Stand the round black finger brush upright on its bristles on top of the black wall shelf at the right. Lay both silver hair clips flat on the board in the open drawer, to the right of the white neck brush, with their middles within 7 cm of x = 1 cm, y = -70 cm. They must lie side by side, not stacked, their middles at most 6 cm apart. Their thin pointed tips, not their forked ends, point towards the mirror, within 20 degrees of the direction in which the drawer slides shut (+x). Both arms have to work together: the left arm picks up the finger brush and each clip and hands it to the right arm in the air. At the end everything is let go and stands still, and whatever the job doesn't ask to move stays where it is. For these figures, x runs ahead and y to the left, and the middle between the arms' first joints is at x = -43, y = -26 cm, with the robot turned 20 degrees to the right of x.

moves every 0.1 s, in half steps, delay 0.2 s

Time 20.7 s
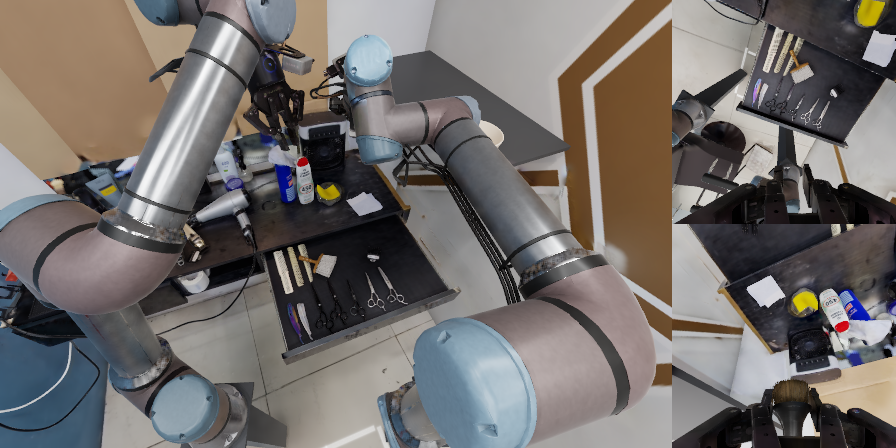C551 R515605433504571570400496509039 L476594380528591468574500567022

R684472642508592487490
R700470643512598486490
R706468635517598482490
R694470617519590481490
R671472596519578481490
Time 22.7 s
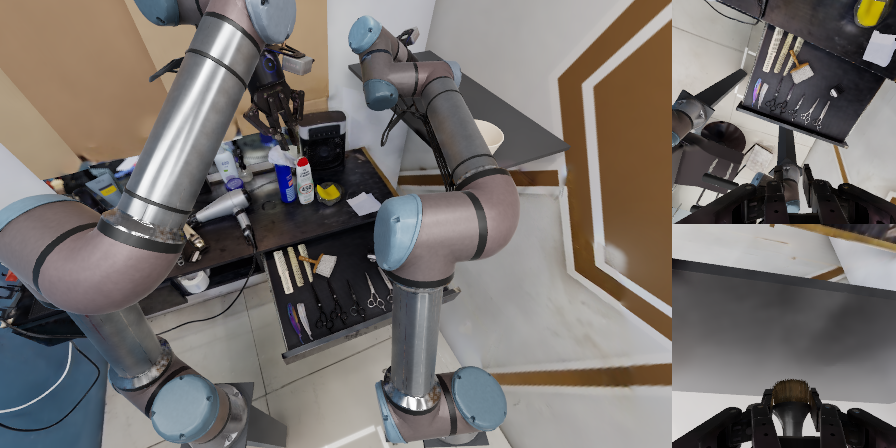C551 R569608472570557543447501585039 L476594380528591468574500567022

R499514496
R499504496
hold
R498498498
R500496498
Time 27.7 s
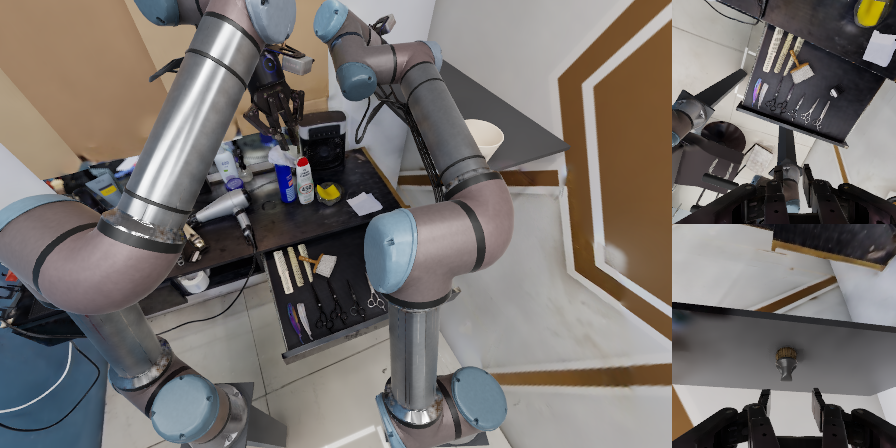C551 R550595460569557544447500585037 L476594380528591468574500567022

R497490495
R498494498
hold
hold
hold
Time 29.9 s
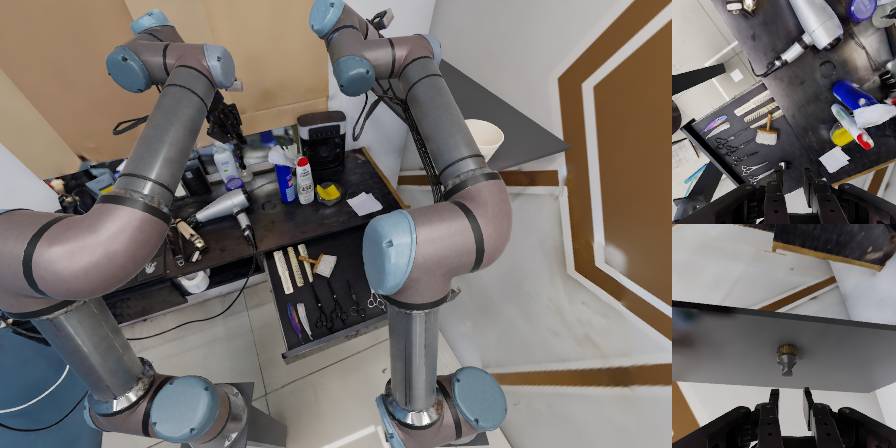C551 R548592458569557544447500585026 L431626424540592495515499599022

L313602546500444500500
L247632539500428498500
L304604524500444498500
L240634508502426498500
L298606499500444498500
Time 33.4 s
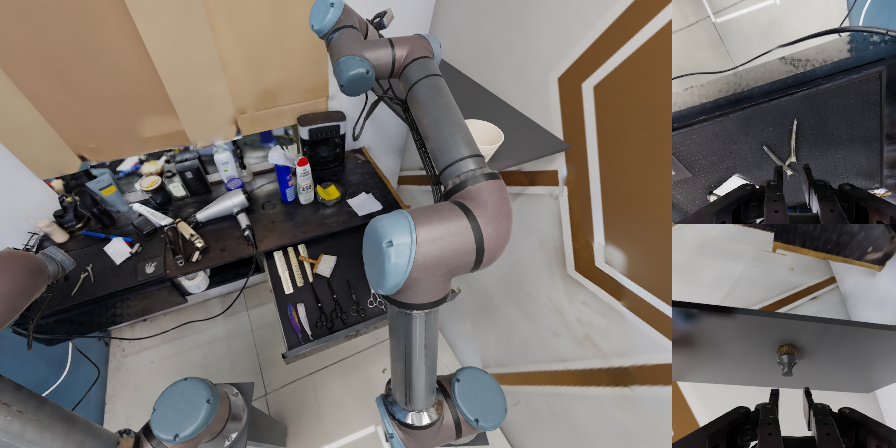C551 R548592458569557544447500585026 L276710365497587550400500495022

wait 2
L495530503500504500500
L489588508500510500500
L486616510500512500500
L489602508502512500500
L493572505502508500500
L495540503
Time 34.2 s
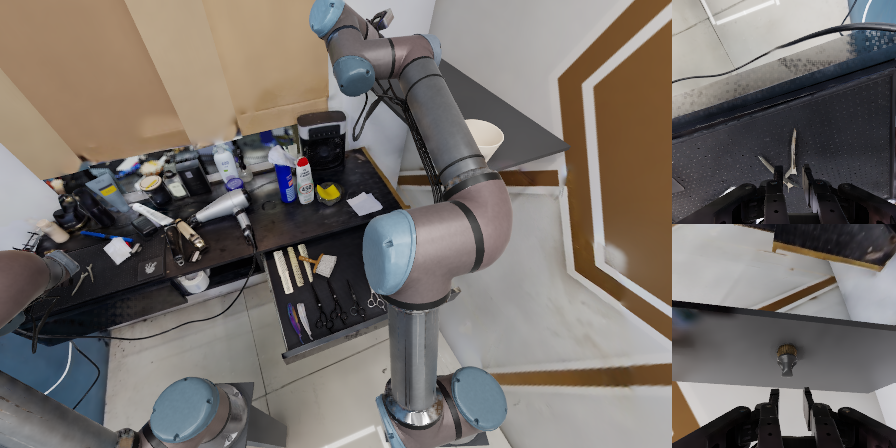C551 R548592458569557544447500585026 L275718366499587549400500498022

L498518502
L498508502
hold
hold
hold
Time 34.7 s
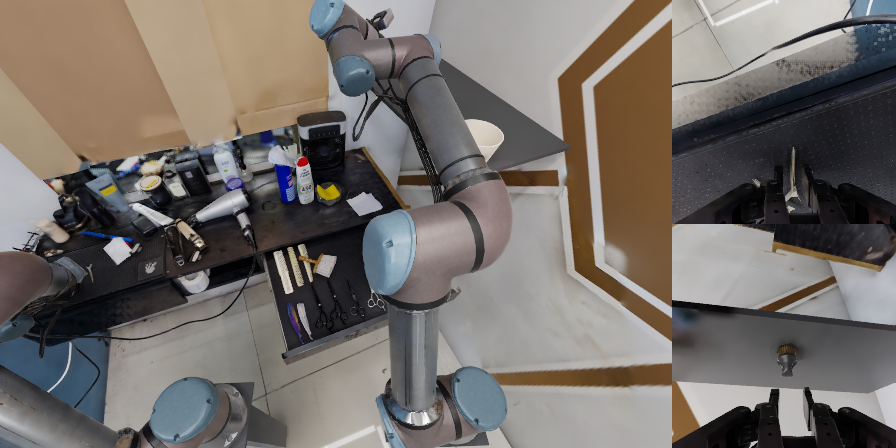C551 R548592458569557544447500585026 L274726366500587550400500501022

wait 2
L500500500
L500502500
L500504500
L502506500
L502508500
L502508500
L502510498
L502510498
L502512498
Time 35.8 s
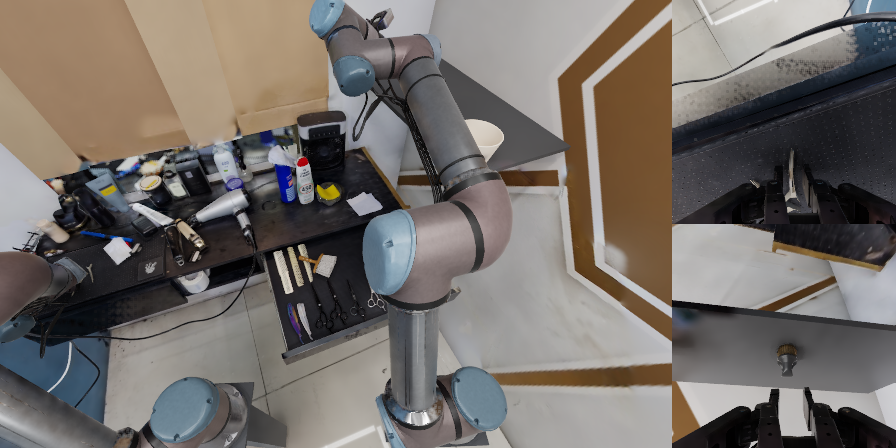C551 R548592458569557544447500585026 L274726366500586550400499501022

L502512498
L502512498
L502510498
L502510498
L502510498
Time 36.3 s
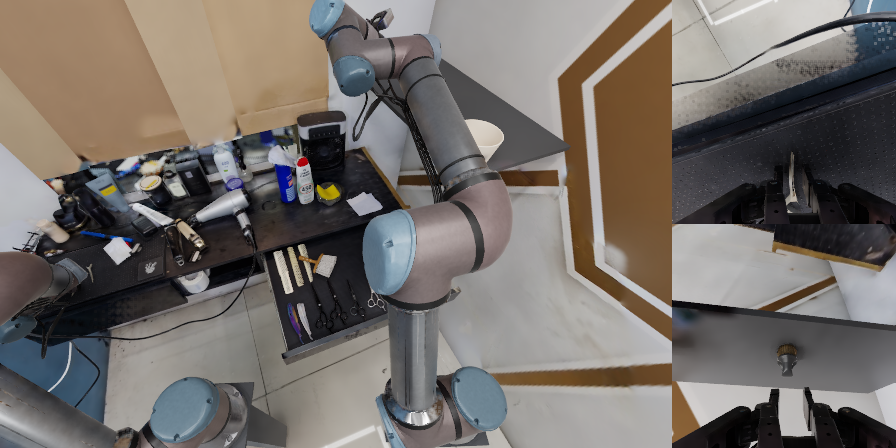C551 R548592458569557544447500585026 L274727366500586550400500501022

L502512498
L500500500
hold
L500498500
L500496500
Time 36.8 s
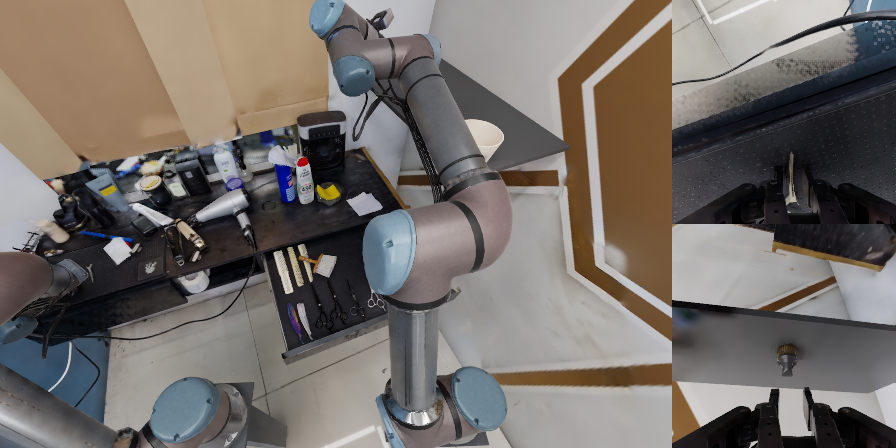C551 R548592458569557544447500585026 L274727367500586551400499501022

hold
L500502500
L500508500
L500508500500500500478
L500506500500500500478
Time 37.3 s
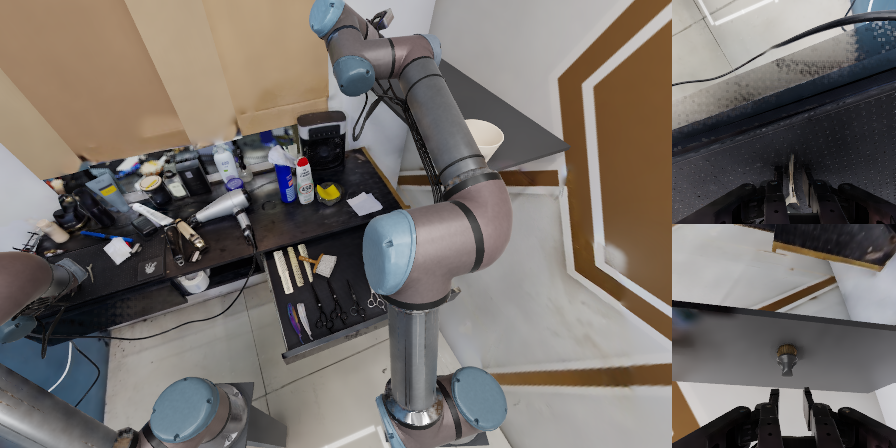C551 R548592458569557544447500585026 L274727366500586550400500501022

L500506500500500500478
L502506498
L502504498498500500493
L502504498
L502504498
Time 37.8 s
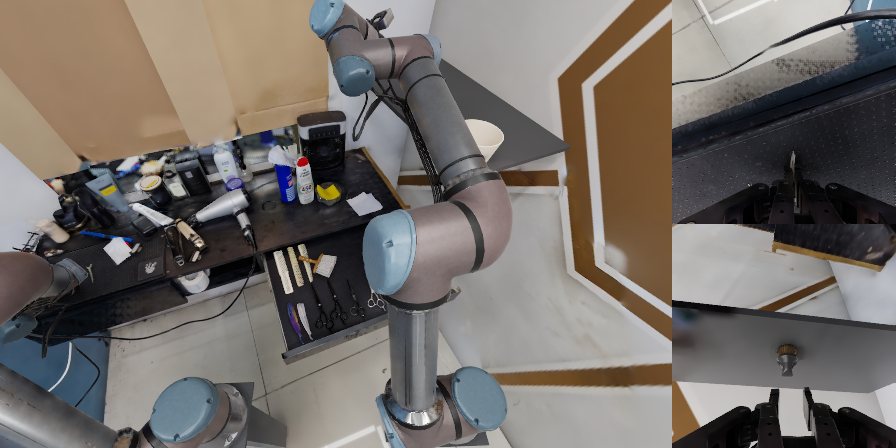C551 R548592458569557544447500585026 L274728367500586551400500501003

L502504498
L503504496
L503504496
L503504496
L503504496
L503466496
L503428496
L502390498
L500358502
L500372502
L500396500
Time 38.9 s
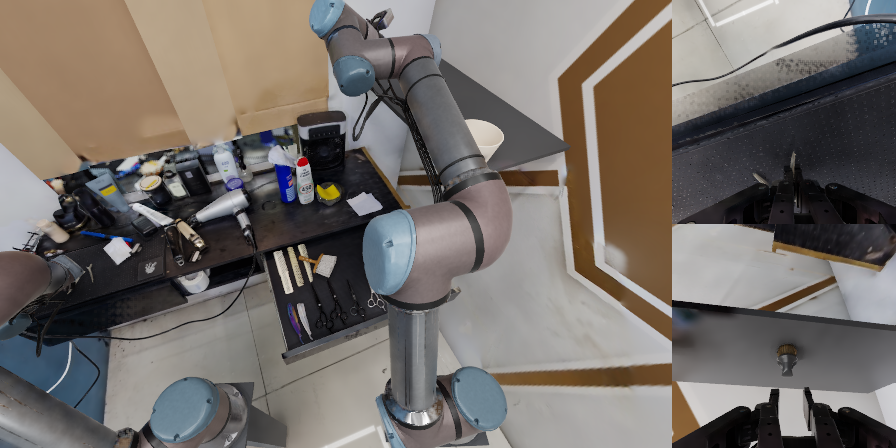C551 R548592458569557544447500585026 L274721366500587550400500501003

L500426500
L500452500
L500470500
L500482500
L500488500
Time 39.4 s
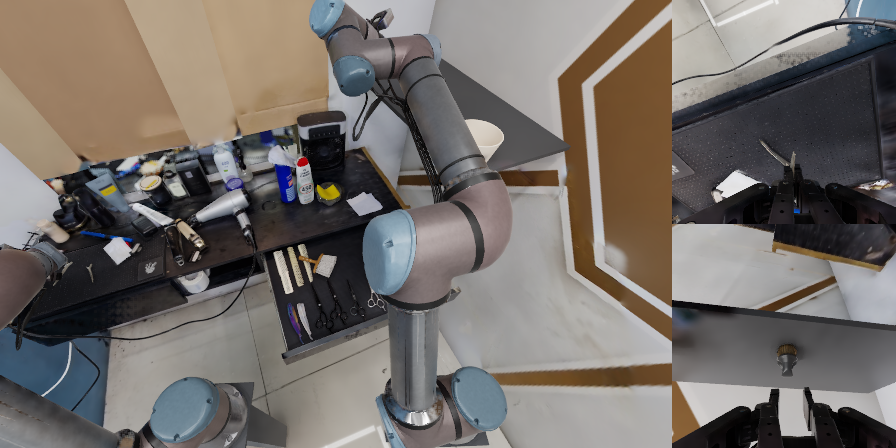C551 R548592458569557544447500585026 L274708366500587550400500501003

L500492502
hold
hold
hold
hold
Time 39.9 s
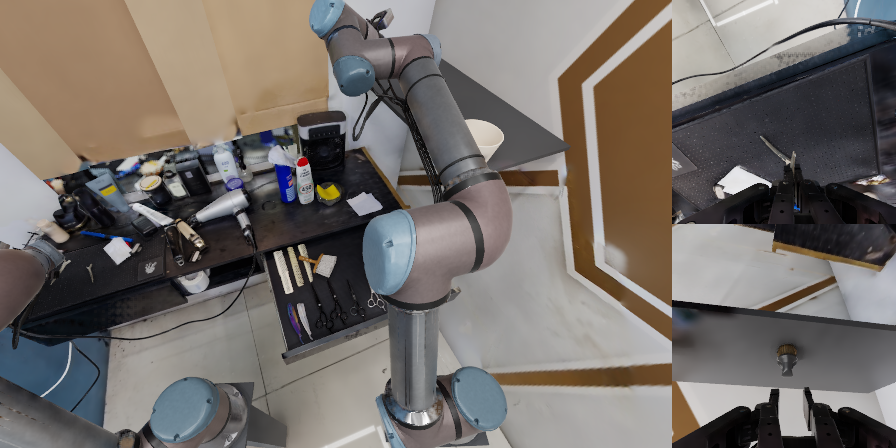C551 R548592458569557544447500585026 L274705366500587550400500501003

hold
hold
hold
hold
hold
L500504498
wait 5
L511498510500504500497
L542490539500514500497
L592478583498530500497
L659464634498550500497
L730448674498570502497
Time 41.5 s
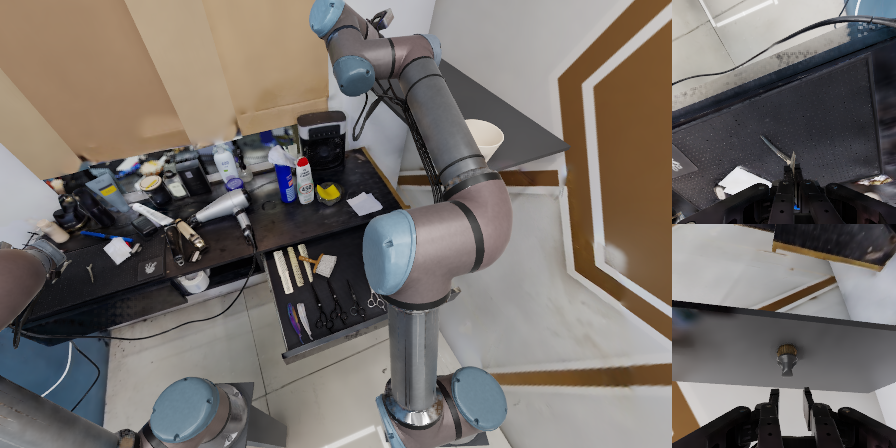C551 R548592458569557544447500585026 L275706368501587550400500503003

L698456646498560502497
L752448659498574502497
L693460613498556502497
L760450626498572502497
L702460592500556502497
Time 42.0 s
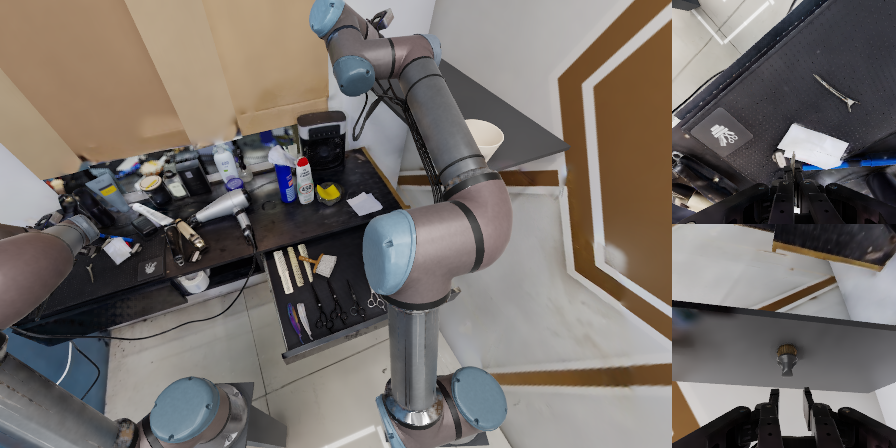C551 R548592458569557544447500585026 L303700389516588546405500533003

L778448600500576500497
L719460573500558500497
L795448570500580500497
L729460548500562500497
L802450537500582500497
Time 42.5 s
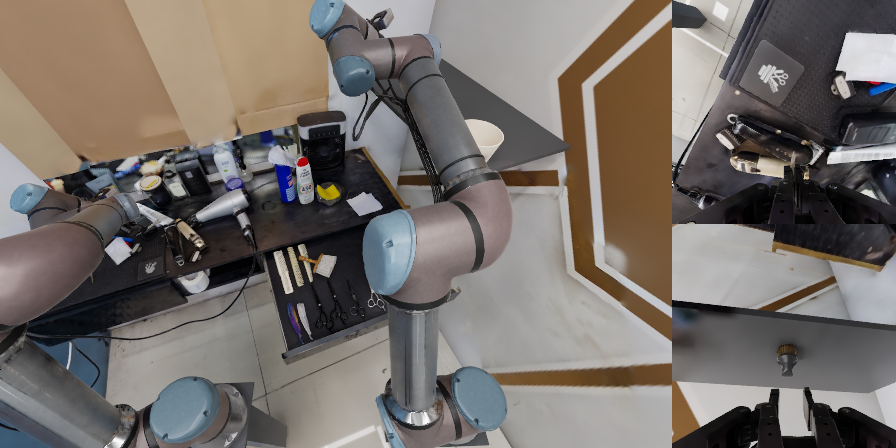C551 R548592458569557544447500585026 L339694405529588537422500562003

L733460522500564500497
L799450502500582500497
L730462493500564500497
L784454468500580500497
L717464469500562500497
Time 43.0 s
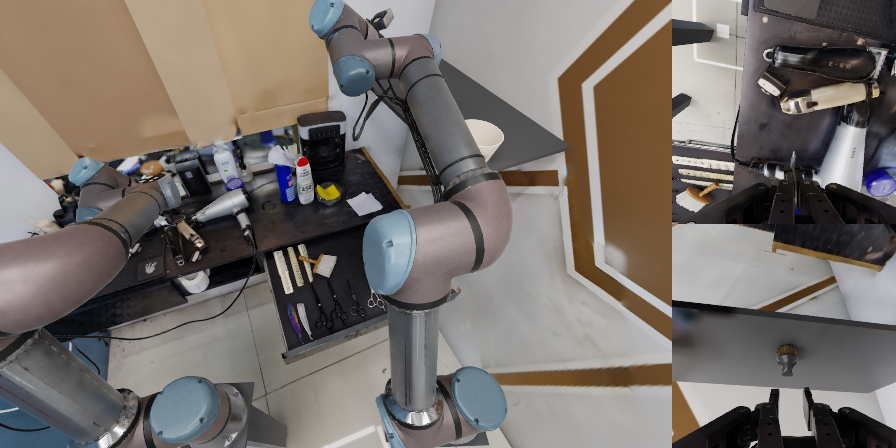C551 R548592458569557544447500585026 L378688411541588524450500587003

L760456440500578498497
L696466448500560498497
L731460419500572498497
L743458394501580496497
L696466409501566496497
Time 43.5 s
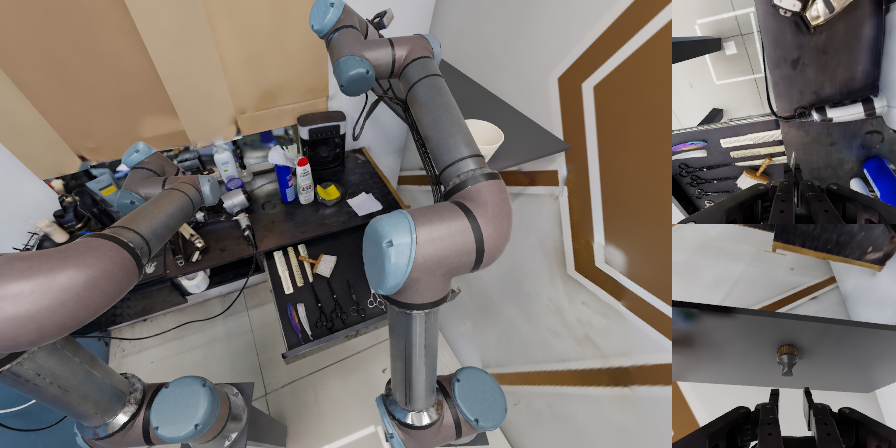C551 R548592458569557544447500585026 L415682405547588507485500599003

L695466393501568496497
L675468390501564496497
L656472393501560496497
L621476410500548498497
L581484436500534498497
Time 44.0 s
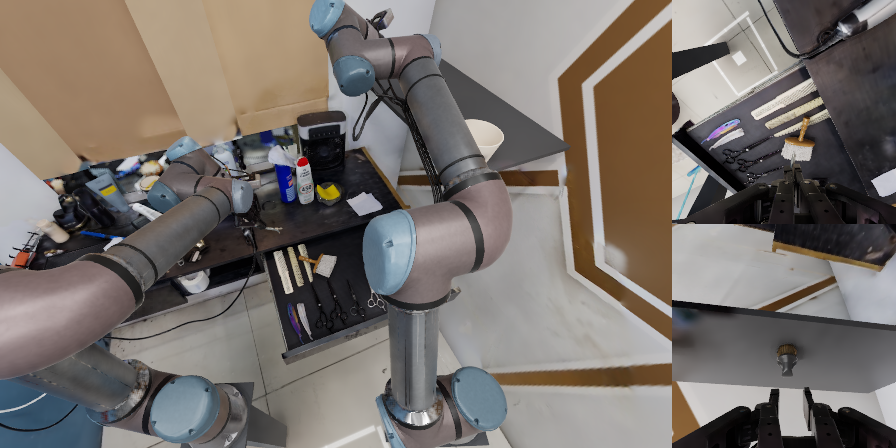C551 R548592458569557544447500585026 L445677391548587490520500598003

L547490461500520500497
L526492478500510500497
L512494490
L507496495
L503496496
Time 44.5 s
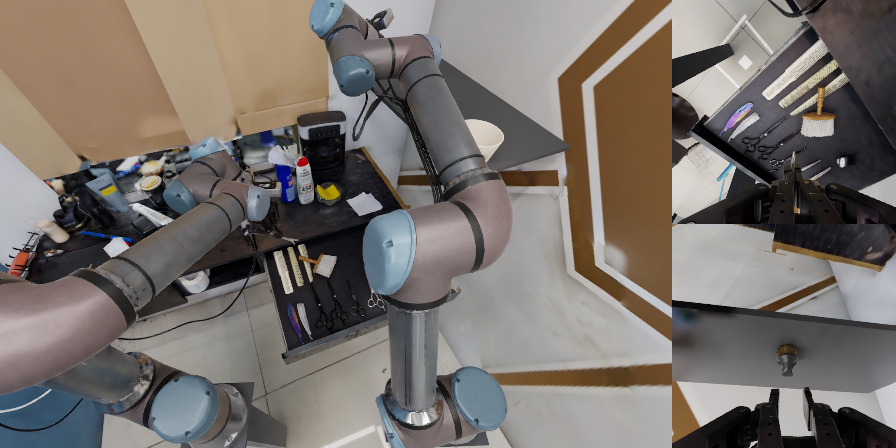C551 R548592458569557544447500585026 L458675382546587482537500593003

hold
hold
hold
R498504500
R492514499496494501500
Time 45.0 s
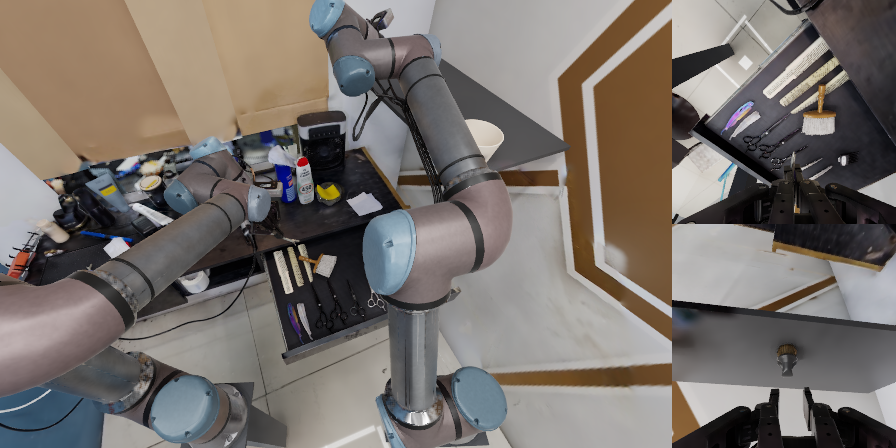C551 R548592458569557544447500585026 L458675381546587481537500593003

R481532495490488502500
R465552490481478505500
R450572486474466508500
R432594479468456511500
R416612471462444512500
R401628460459434514500
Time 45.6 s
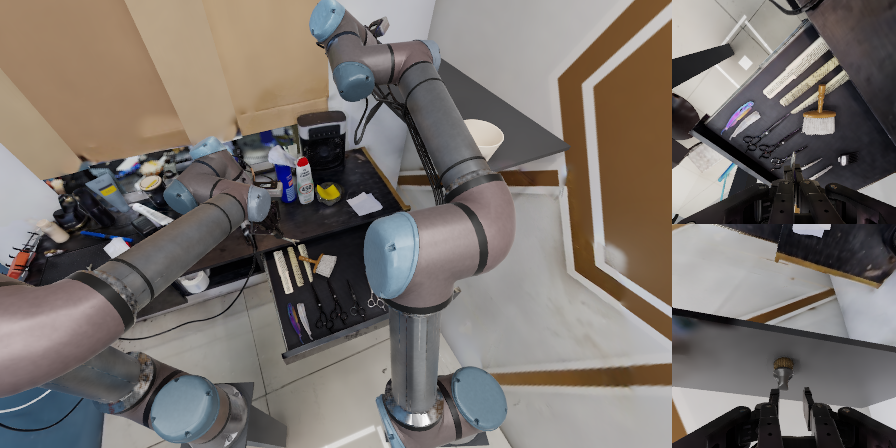C551 R545598457565562545440505580026 L458675381546587481537500593003

R384640450457424516500
R372650436457414516500
R360656422457406518500
R351658404461398518500
R345658389465392517500
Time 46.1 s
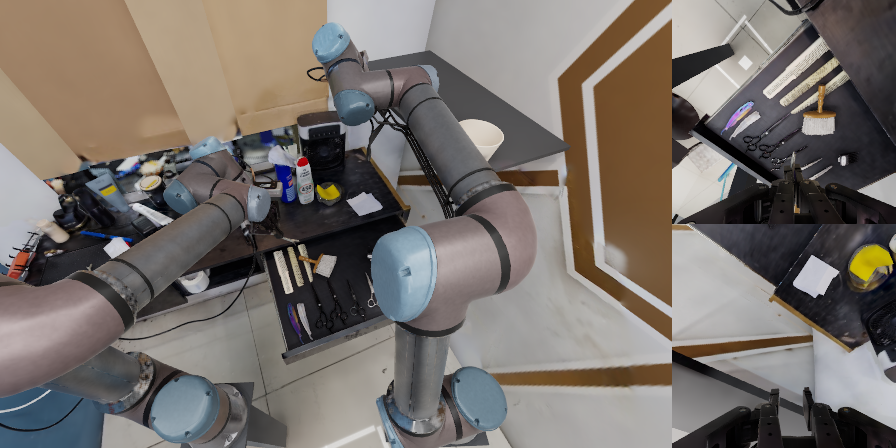C551 R530618452543576549416514552026 L458675381546587482537500593003

R340654372471386518500
R338646357477384519500
R340638343483382520500
R344628330489382521500
R352616321497382522500
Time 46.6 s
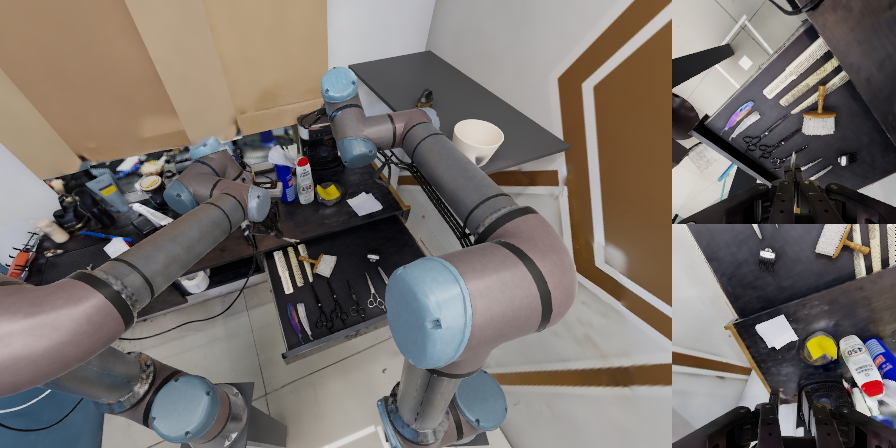C551 R507642435507588547401510497026 L458675381546587482537500593003

R361604314503386523500
R372590312508392524500
R385578314512398524500
R399564320517406523500
R413554331519416523500
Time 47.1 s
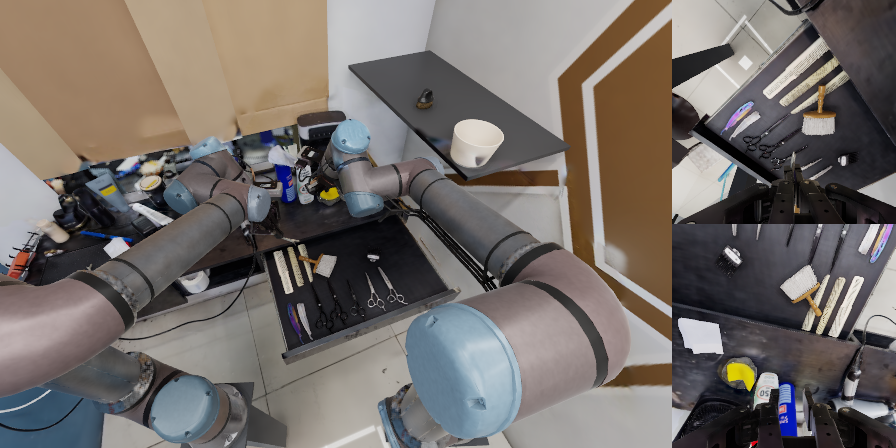C551 R485659409471588538420499441026 L458675381546587482537500593003

R427542347519428521500
R442534367517440519500
R454524392514452516500
R468516420510466512500
R480510448507478507500
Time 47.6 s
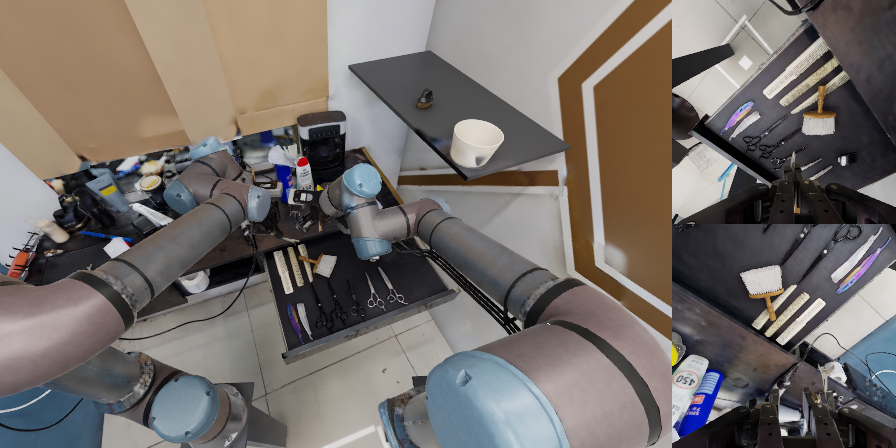C551 R472667385447580528451498413026 L458675381546587482537500593003

R489506470503486505500
R494502485502492502500
R497502491
R499500496
hold
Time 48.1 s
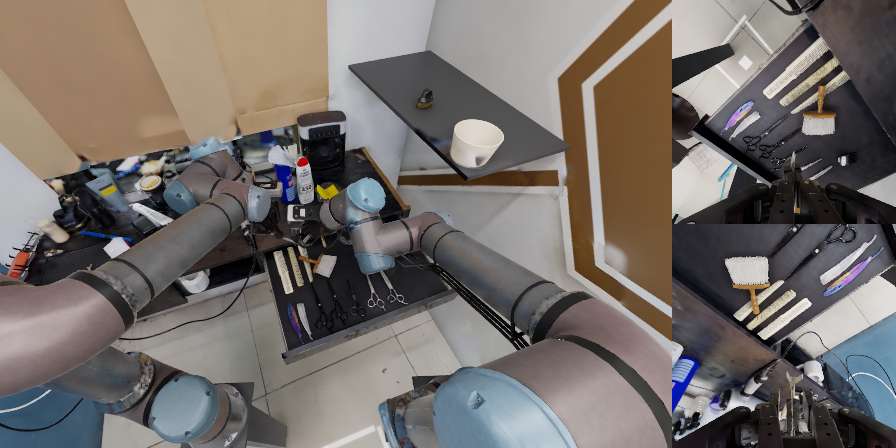C551 R469669377441577524462499407026 L458675381546587482537500593003

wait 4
R489514506
R468542513
R457556516
R461550514
R472536510
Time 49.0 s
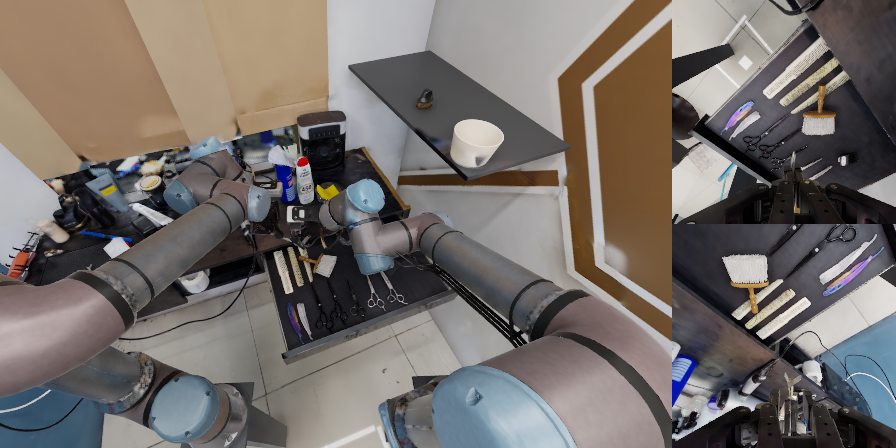C551 R468670377440577523463499407026 L458675381546587481537500593003

R483522505
R491510505
R495506503
hold
hold
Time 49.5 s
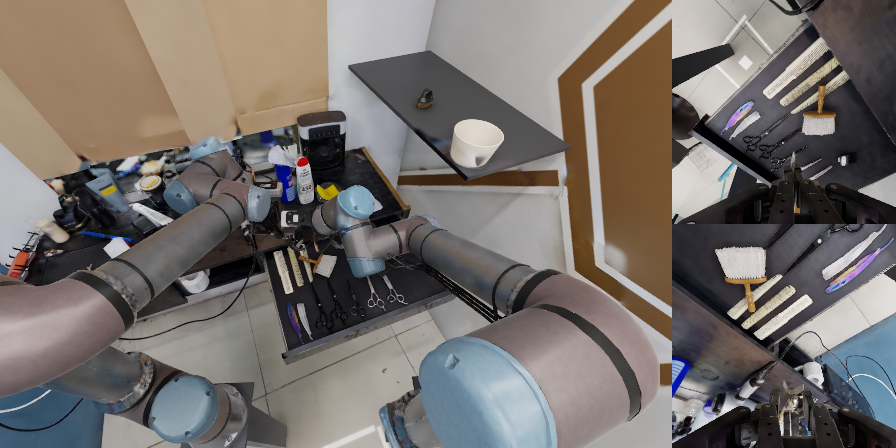C551 R464675378440577523463499407026 L458675381546587481537500593003

hold
hold
hold
R502498500500500500474
R502498500500500500474
R502498498500500500474
